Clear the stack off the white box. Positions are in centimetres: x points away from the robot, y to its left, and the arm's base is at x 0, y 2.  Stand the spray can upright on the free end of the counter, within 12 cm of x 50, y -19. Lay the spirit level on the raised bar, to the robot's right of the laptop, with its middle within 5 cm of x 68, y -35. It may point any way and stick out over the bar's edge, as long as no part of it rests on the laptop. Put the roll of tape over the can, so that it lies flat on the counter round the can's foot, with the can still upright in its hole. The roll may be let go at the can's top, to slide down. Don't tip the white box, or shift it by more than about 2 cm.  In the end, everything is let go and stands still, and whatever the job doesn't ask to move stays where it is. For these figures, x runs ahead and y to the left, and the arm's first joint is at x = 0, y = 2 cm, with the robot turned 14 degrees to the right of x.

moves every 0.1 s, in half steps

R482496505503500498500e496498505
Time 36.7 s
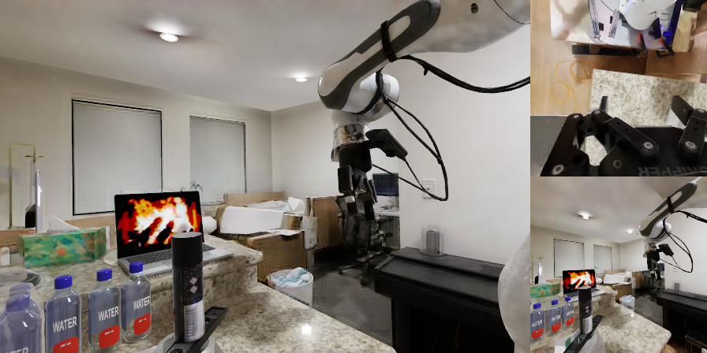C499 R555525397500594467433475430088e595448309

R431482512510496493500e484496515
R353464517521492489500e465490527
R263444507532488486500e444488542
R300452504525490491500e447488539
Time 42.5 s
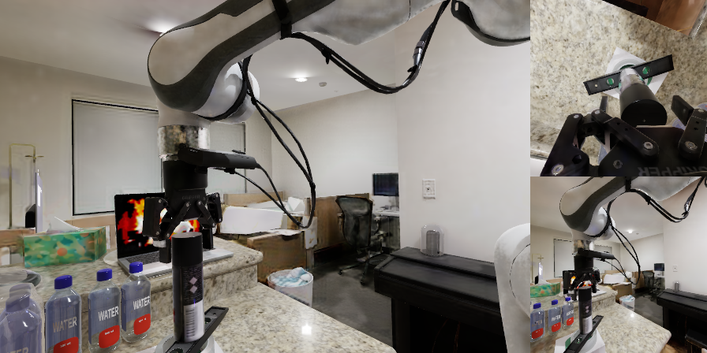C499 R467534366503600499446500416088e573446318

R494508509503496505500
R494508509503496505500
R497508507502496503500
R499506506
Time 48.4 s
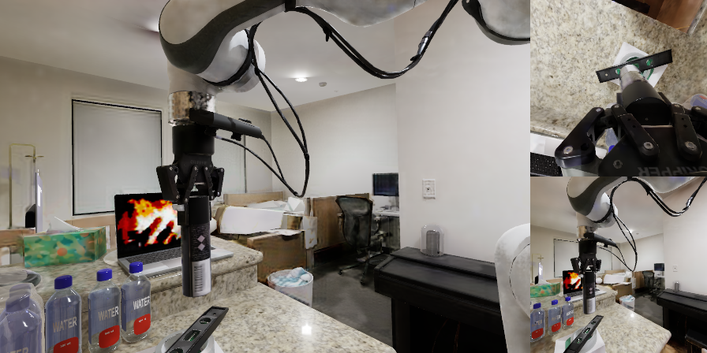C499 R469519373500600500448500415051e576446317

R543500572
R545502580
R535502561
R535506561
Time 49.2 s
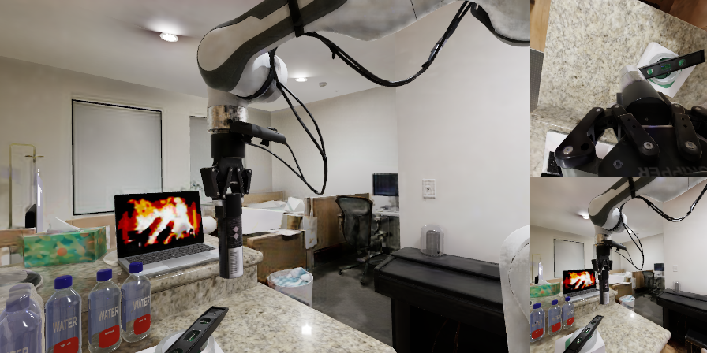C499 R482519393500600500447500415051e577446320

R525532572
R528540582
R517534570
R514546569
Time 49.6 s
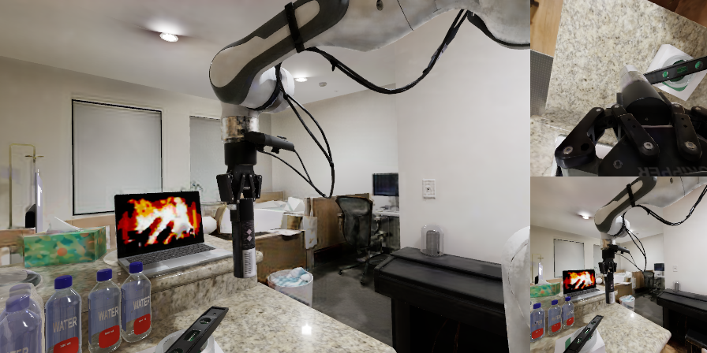C499 R488523402502600498447499415051e575446322

R513556568
R515566574
R511556560
R507564555
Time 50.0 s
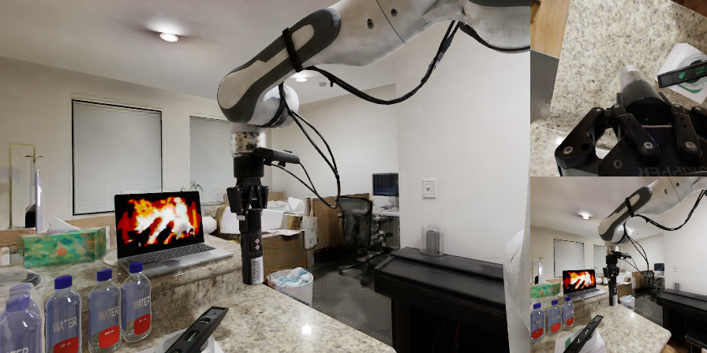C499 R492530410502600498448499415051e573446325

R505572552
R507586551
R504572543
R502578537
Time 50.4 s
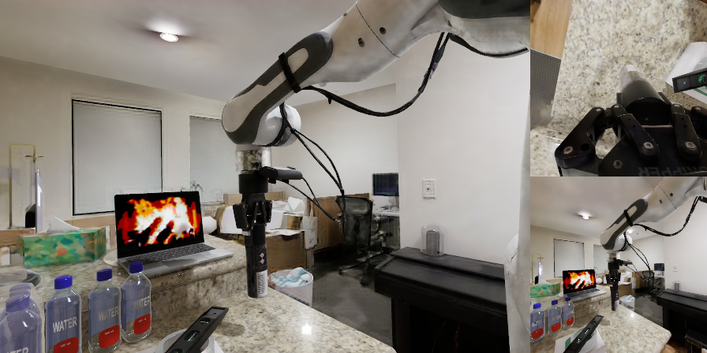C499 R494540415502600498448499415051e571447328

R499582532
R497588528
R496574524
R494568520
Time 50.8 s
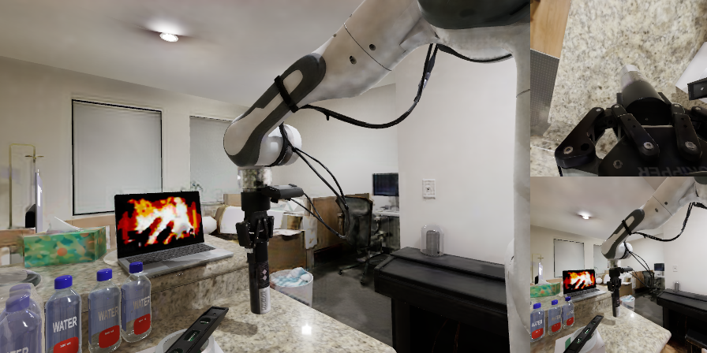C499 R495551417502600499448500415051e568448330

R492558517
R491552515
R492546513
R492540513502502506490
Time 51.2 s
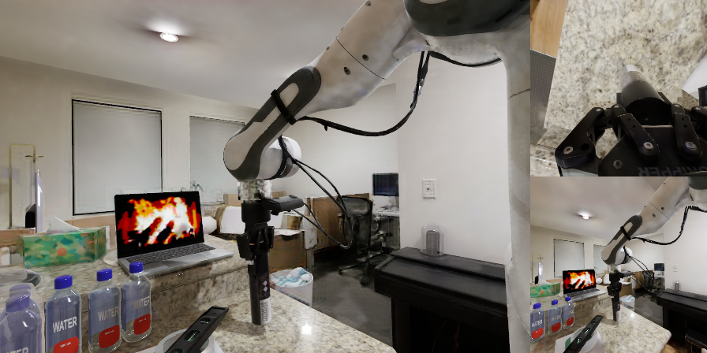C499 R495558418503600499448501414051e566448332

R492532513502502506490
R490528511502502506490
R490528511502502506490
R490528511502502506490
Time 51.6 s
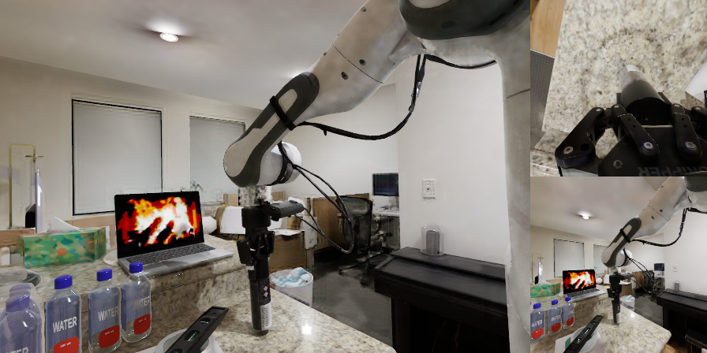C499 R495561418503600499448501414051e565449333

R490530511502502506490
R489526509502502506490
R489520509502502506490
R489516509502502506490
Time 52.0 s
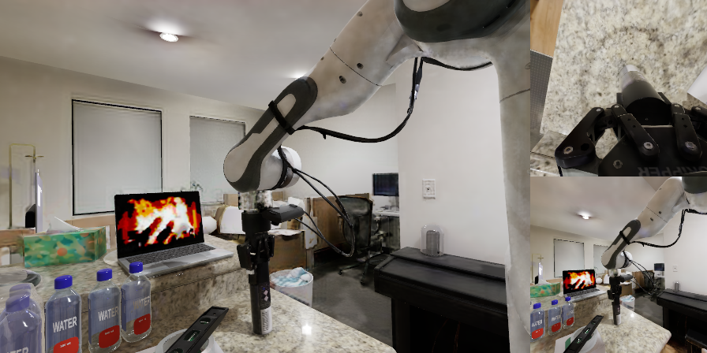C499 R495563418503600499448501414051e564449334

R489512509502502506490
R489510509502502506490
R491510508
R496508505
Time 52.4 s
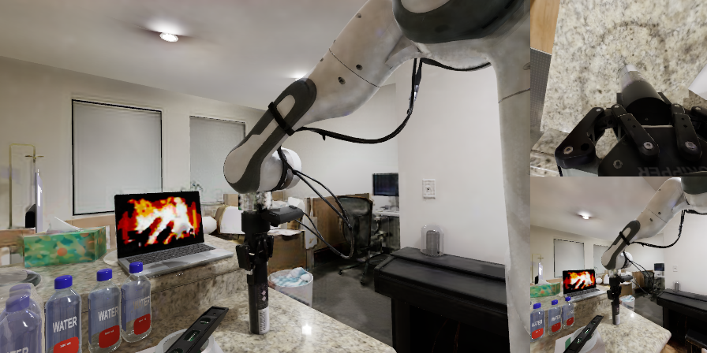C499 R494564419501600500448501415051e564449334

R499508503
R500508500
R500508500
R500508500
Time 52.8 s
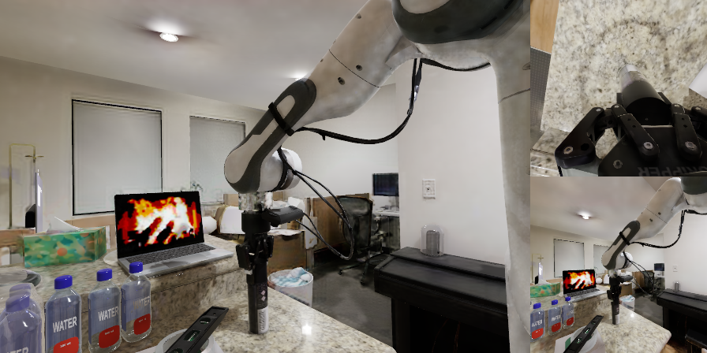C499 R494564419500600500448500415051e564449334

R502508499500500500524
R501508497500500500524
R501508497500500500524
R502504499500498500517
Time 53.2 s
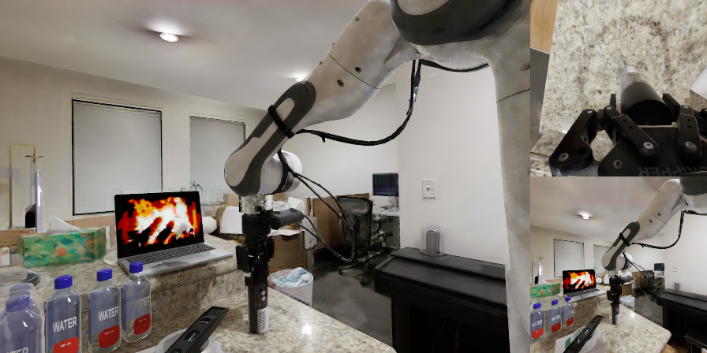C499 R494566419501600500448500415071e563449335

R498496501500498500508
R498490501
R498488501
R498488501
R498488501
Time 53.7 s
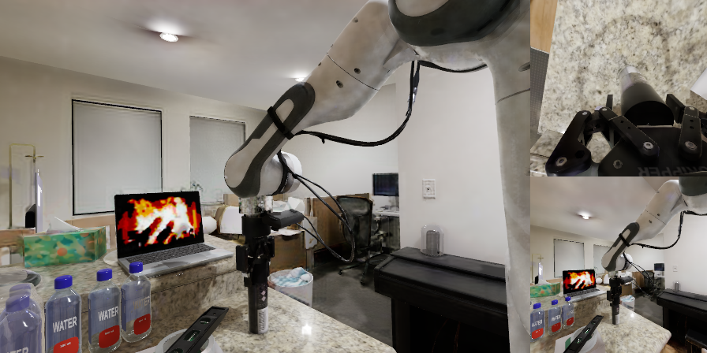C499 R494566419501600500448500414075e563449335

R500490500
R499492498
R501496497
R502466496
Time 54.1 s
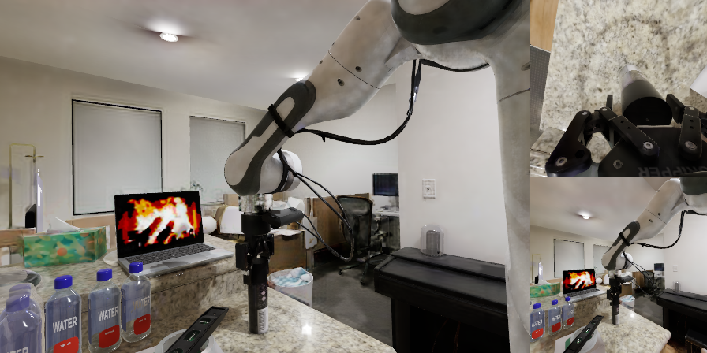C499 R494564420500600501448501414075e564449334

R502436496
R497400485499504498500
R494376476499508498500
R483398449502524499500
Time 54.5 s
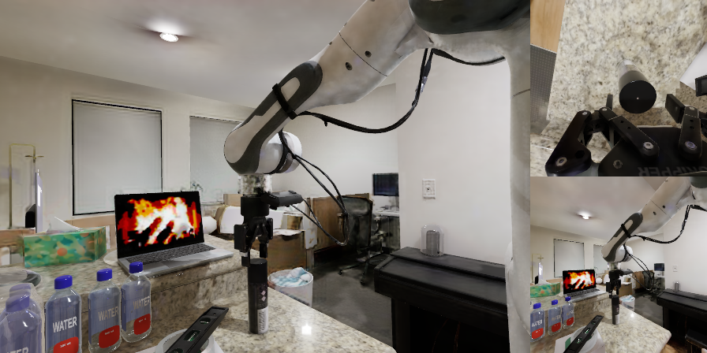C499 R493551419498600500447499415075e567448331

R472428428503538498500
R479468435502532496500
R481494434504536495500
R486508435506542494500
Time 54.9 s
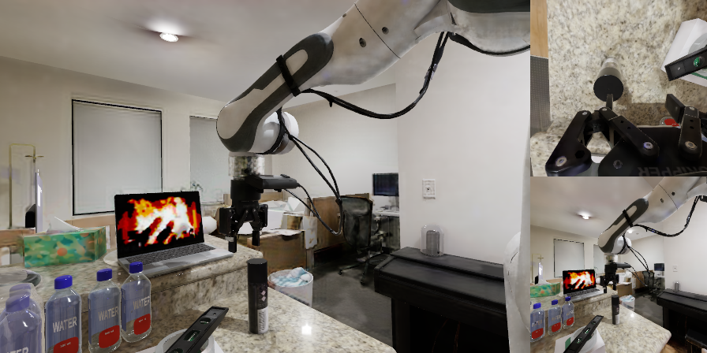C499 R487543410497600501434499425075e571447326

R487512432508550495500
R483510430509554496500
R482508433511554498500
R483508437512554500500
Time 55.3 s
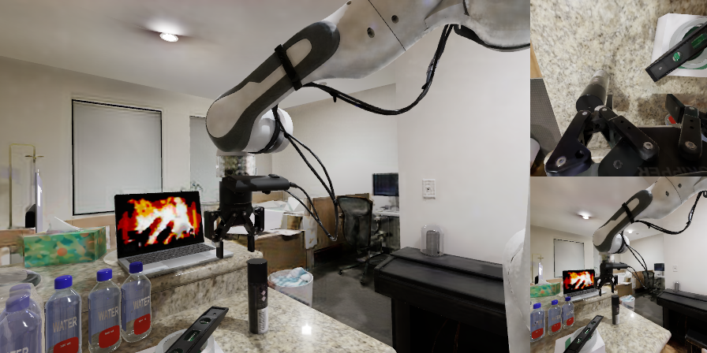C499 R483543399499600503417500444075e573446322

R482508440514554500500
R482510443514556500500
R481510441514556500500
R479510442513554501500
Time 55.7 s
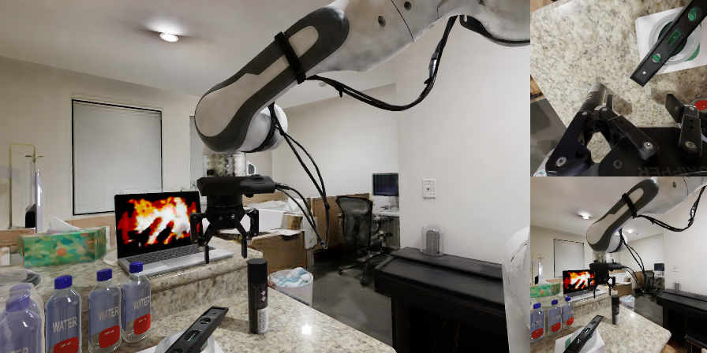C499 R478543390500600507405502469075e574446319

R479512442514554503500
R479512442514554503500
R478516440516554502500
R476518437514554500500
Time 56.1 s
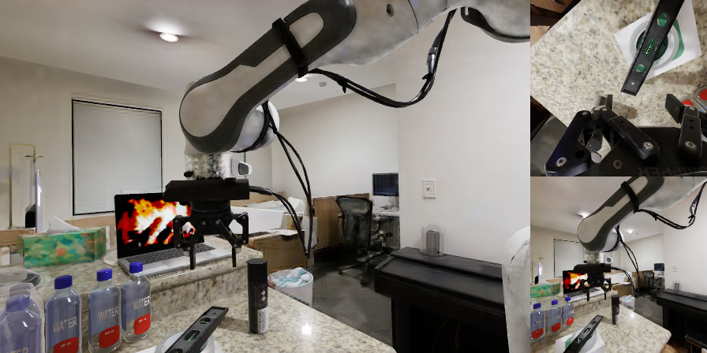C499 R474544380501599511400502495075e574446316

R474524438513550501500
R477528443513544501500
R481530453510538501500
R486528468509528499500
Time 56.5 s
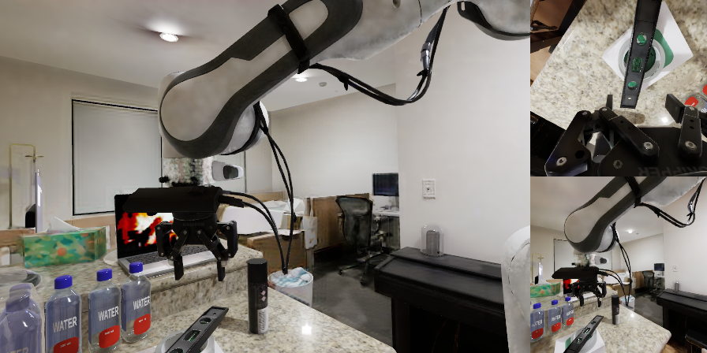C499 R470546371503599514401501516075e573446315

R490532480507520500500
R491536489507514500500
R491538494507510500500
R491538494504508499500
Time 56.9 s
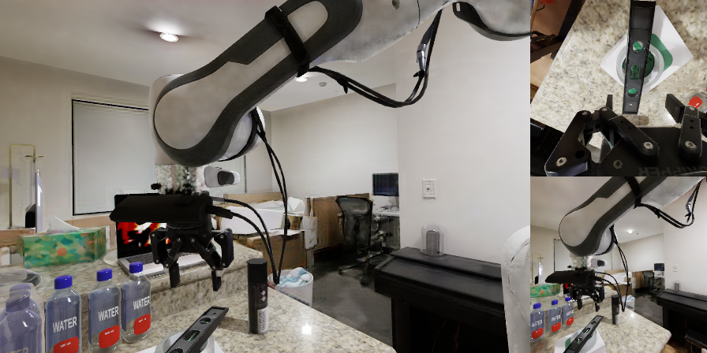C499 R469548368504599514403501522075e572446315

R493536493504506499500
R493534493504506499500
R492534491506506501500
R493530493507504500500
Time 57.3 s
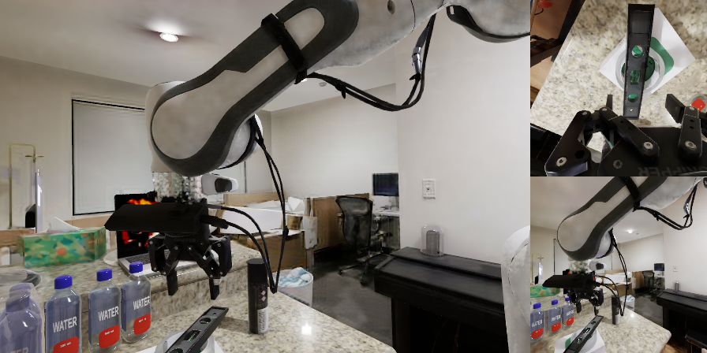C499 R469551367504599514403501524075e571446316

R494526494506504498500
R494520499504502499500
R496516501
R497514502
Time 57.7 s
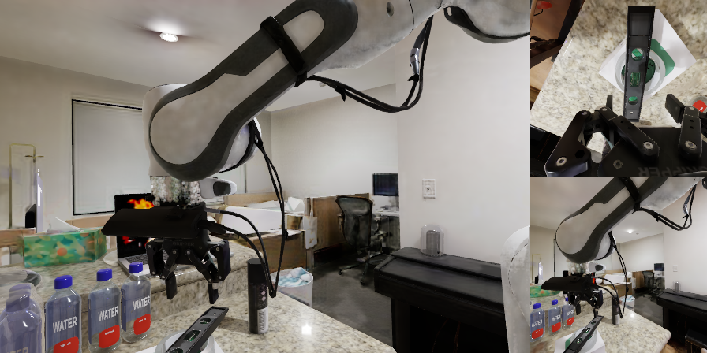C499 R468552366505599515403501525075e571446316

R497514502
R496514501
R497512499
R499506498
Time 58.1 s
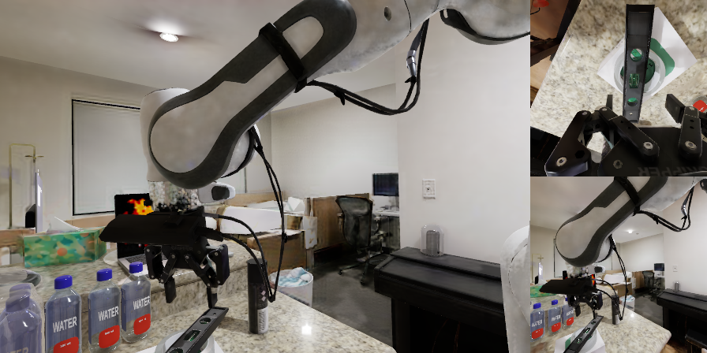C499 R468554367505599516403500525075e570446316

hold
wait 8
R500520500
R500538500
R500540500
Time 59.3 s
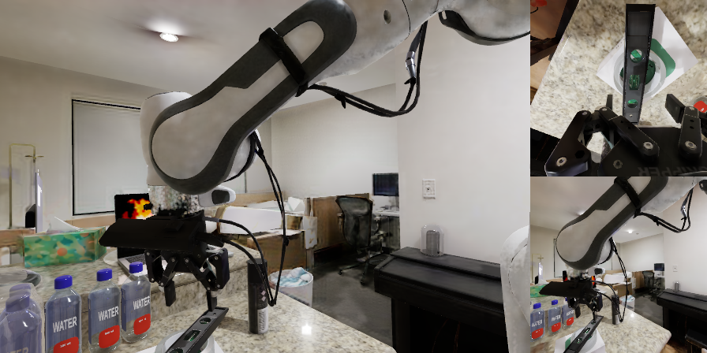C499 R468556367504599517403500525075e569446317

R499550498
R496550498
R494548499
R496544501
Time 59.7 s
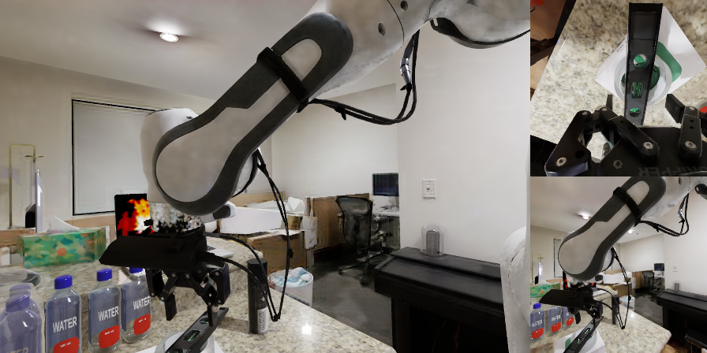C499 R468562366504599517403500525075e567447318

R496534501
R497528502
R497526502
R497526502
